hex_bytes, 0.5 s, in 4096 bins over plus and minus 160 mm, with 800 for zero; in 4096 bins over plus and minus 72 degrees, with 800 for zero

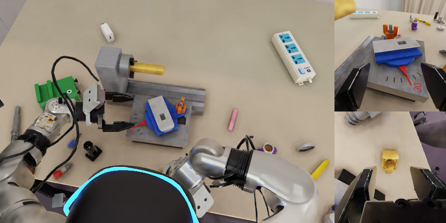R 5 658 159, -18 97 16, -70 -1 -71, 46. L -94 613 318, 97 22 11, 12 -2 -99, 70. Camera 710, 0 89 46, 100 0 0

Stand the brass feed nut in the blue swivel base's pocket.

7F97F496780480F8266D380080080080080080023A
